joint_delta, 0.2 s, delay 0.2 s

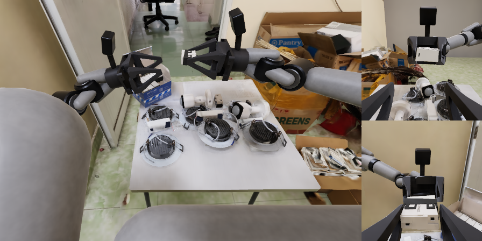R joints -50 53 -56 -108 67 -13 -50, 482 33 228, -2 100 7, 100 2 1, 42. L joints -27 69 -37 -108 77 -23 -69, 488 120 201, 6 -97 24, -100 -7 0, 60. Torso joints 240. Base. Camera 63 58 439, 69 0 -72, 0 -100 0

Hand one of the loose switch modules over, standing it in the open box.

R516501511497499507500458 L517455504509520496473501 B500500500
